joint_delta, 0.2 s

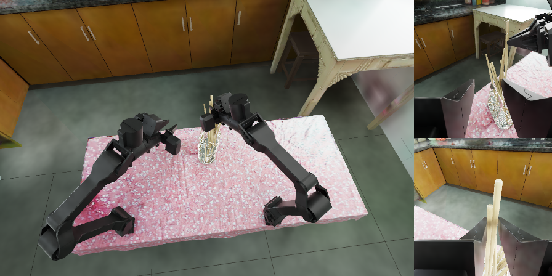R joints 32 79 76 -22 0 4, 366 -76 325, 76 49 -42, 52 -85 -7, 12. L joints -40 63 68 -26 0 -1, 285 79 343, 72 -59 -37, -62 -78 2, 33. Camera -123 -29 989, 47 -2 -88, -6 -100 -1

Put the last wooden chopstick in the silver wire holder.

R501493460534501503497 L500500500500500500501
